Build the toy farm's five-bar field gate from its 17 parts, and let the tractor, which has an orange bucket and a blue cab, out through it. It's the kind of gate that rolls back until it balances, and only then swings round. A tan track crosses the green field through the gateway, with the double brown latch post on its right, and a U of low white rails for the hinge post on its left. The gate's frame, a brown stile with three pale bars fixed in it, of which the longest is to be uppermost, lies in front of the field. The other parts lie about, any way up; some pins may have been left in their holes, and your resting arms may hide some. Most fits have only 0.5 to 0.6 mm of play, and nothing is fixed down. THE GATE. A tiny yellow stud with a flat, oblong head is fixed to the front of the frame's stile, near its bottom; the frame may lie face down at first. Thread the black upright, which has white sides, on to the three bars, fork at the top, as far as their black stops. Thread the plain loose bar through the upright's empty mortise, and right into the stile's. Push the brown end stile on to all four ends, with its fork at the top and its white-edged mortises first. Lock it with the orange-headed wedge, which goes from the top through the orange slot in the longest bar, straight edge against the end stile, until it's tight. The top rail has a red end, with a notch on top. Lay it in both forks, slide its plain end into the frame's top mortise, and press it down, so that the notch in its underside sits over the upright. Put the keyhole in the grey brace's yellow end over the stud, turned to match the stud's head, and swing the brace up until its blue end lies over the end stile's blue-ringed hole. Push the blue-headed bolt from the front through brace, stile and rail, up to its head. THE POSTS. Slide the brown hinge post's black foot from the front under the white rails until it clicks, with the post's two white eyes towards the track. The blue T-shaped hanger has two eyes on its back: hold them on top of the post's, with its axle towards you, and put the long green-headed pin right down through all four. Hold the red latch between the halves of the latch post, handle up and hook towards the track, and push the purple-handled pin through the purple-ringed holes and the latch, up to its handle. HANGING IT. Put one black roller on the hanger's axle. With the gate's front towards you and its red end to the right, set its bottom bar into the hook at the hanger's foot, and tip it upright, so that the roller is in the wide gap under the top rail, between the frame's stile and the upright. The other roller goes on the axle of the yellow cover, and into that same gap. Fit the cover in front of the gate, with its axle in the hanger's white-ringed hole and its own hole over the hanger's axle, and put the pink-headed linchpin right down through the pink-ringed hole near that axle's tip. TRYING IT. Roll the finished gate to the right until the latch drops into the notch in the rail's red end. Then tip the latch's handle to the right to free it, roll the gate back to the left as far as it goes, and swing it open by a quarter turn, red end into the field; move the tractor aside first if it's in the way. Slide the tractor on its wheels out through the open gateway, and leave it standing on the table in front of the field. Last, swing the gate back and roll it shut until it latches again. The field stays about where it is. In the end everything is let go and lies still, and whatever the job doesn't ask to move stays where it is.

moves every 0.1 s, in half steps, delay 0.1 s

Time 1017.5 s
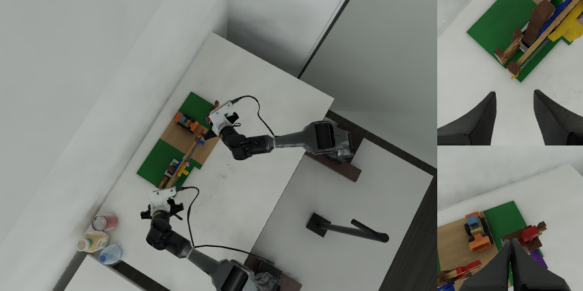C581 R493821323462569561584498555000 L449826250491591541597500522038

L496486525513498502500
L498490513509498499500
L499494505
hold
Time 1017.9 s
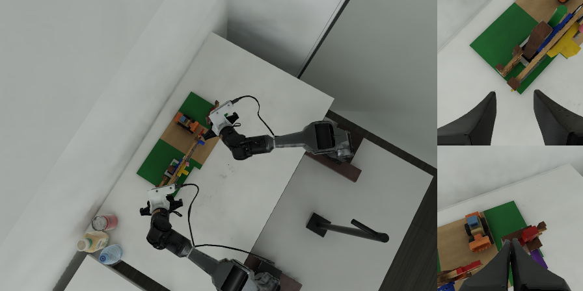C581 R493821323462569561584498555000 L449824253489588547597499524038

hold
hold
hold
L503498505499508505533
L506496510498516508533
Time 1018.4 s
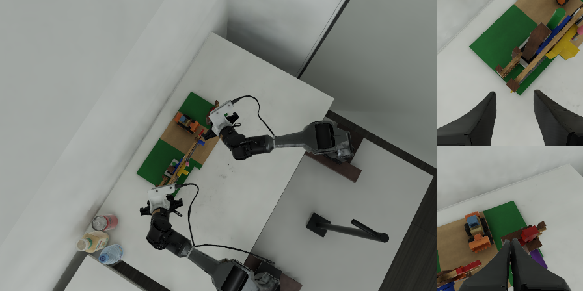C581 R493821323462569561584498555000 L449824254489588547597499523045

L509496520499526514519
L512498528498532517500
L517500532499538519500
L516502535499540522500
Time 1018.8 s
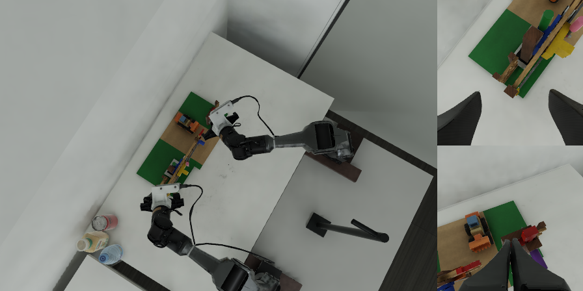C581 R493821323462569561584498555000 L450823256489587548599507510071

L517502537499540522500
L517502537498540524500
L519500535500540523500
L519502535500540523500
